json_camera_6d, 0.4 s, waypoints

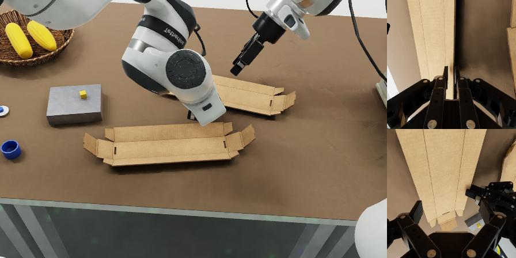R 107 -157 1012, -60 70 40, -17 37 -91, 87. L 20 -79 1005, 11 8 99, -22 97 -6, 15. Camera 721, 4 -66 -75
{"right": {"position": [0.107, -0.157, 1.012], "rotation": [0.783, 0.613, 0.105, -0.170, 0.373, -0.912], "gripper": 0.087}, "left": {"position": [0.020, -0.079, 1.005], "rotation": [0.969, 0.212, -0.126, -0.221, 0.974, -0.056], "gripper": 0.015}}

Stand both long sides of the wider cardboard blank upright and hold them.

{"right": {"position": [0.107, -0.157, 1.011], "rotation": [0.783, 0.613, 0.104, -0.171, 0.373, -0.912], "gripper": 0.088}, "left": {"position": [0.019, -0.082, 1.012], "rotation": [0.970, 0.207, -0.129, -0.215, 0.975, -0.049], "gripper": 0.015}}
